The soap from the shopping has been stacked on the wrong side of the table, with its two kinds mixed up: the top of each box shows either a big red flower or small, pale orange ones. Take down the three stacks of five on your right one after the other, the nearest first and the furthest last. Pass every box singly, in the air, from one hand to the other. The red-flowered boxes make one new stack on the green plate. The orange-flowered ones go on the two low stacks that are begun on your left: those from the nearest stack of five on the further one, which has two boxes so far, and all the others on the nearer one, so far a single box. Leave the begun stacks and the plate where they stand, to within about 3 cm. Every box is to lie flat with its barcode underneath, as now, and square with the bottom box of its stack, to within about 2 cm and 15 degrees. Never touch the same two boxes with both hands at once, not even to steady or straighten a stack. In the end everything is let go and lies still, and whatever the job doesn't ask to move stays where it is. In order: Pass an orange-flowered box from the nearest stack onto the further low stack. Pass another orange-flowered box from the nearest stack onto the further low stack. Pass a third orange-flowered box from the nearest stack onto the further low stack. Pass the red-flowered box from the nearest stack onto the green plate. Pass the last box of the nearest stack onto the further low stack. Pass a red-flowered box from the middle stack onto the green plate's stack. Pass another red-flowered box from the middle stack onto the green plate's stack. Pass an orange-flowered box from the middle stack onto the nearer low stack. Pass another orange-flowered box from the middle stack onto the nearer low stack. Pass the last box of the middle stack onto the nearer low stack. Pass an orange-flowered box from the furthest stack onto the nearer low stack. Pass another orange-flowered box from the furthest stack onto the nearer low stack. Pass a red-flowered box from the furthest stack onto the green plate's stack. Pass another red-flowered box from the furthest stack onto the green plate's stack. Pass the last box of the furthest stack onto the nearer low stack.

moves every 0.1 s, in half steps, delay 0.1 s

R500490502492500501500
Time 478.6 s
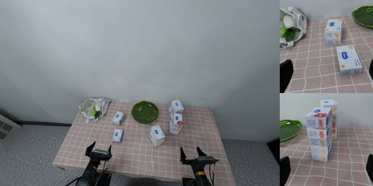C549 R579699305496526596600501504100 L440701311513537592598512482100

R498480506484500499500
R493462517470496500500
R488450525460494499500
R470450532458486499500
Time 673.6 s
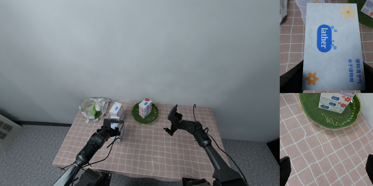C549 R550689343467581548555475580099 L456686332510580559599498486061

L500500500500500500517
hold
hold
hold
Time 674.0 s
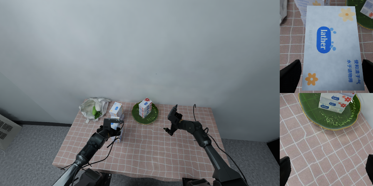C549 R550689343467581548555475580099 L456686332510579560599498485078

hold
L498490494
L497478492498502500500
L497456484498502500522
L496438476500502500522
L494430470500500500513
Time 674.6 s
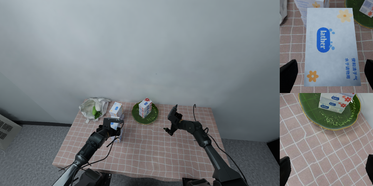C549 R550689343467581548555475580099 L456682330510580559599499484098

L491430465
L494438466
L496446468
L496462476
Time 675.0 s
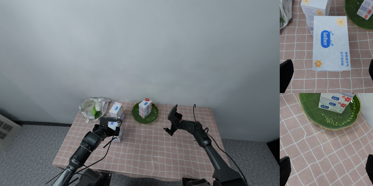C549 R550689343467581548555475580099 L455672326510580559599498485099

L497472480
L497482488
L497488492
L498490494
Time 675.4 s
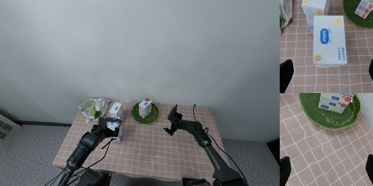C549 R550689343467581548555475580099 L455669324511581558599498484099

L498490496
L498490496
L498490496
L498492496
L498496498
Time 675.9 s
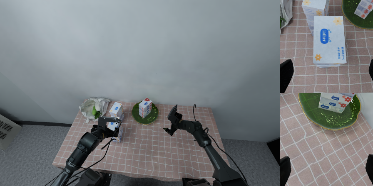C549 R550689343467581548555475580099 L455669324511580558599498484099

hold
hold
hold
hold
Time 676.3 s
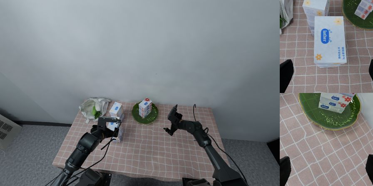C549 R550689343467581548555475580099 L454668324511580559599498485099

hold
hold
hold
hold
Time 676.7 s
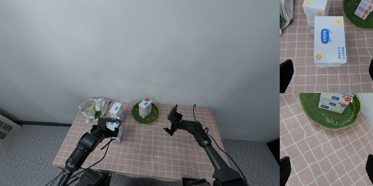C549 R550689343467581548555475580099 L454668324511580559599498485099

hold
hold
hold
hold
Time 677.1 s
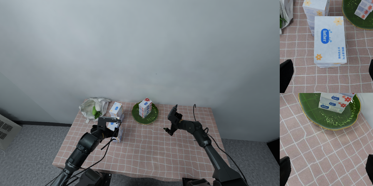C549 R550689343467581548555475580099 L454668324511580559599498485099

hold
hold
hold
hold
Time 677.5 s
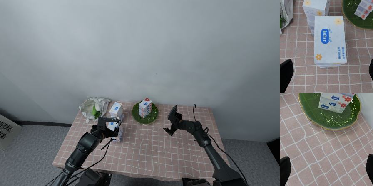C549 R550689343467581548555475580099 L454668324511580559599498485099

done
